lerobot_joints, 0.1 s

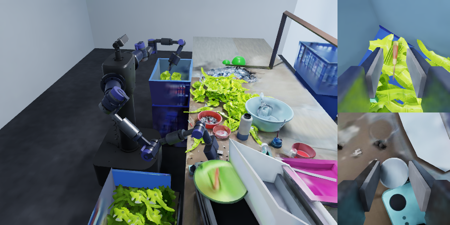R joints 136 -66 -71 -74 5 98 2, 708 -534 58, 45 -9 -89, -24 -97 -2, 32. L joints -9 -13 6 -100 -112 114 133, 258 699 153, -44 -25 -86, -49 87 0, 26. Camera 494 -1560 1135, -9 82 -56, 99 11 0
{"right_j1.pos": 136.4, "right_j2.pos": -65.8, "right_j3.pos": -71.0, "right_j4.pos": -73.7, "right_j5.pos": 4.8, "right_j6.pos": 98.1, "right_j7.pos": 2.4, "right_grip.pos": 35, "left_j1.pos": -8.6, "left_j2.pos": -12.6, "left_j3.pos": 6.0, "left_j4.pos": -99.5, "left_j5.pos": -112.4, "left_j6.pos": 114.1, "left_j7.pos": 132.8, "left_grip.pos": 29}

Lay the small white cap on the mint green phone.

{"right_j1.pos": 128.1, "right_j2.pos": -64.0, "right_j3.pos": -67.1, "right_j4.pos": -81.0, "right_j5.pos": 13.7, "right_j6.pos": 98.7, "right_j7.pos": -7.3, "right_grip.pos": 0, "left_j1.pos": -8.6, "left_j2.pos": -12.6, "left_j3.pos": 6.0, "left_j4.pos": -99.5, "left_j5.pos": -112.4, "left_j6.pos": 114.1, "left_j7.pos": 132.8, "left_grip.pos": 28}
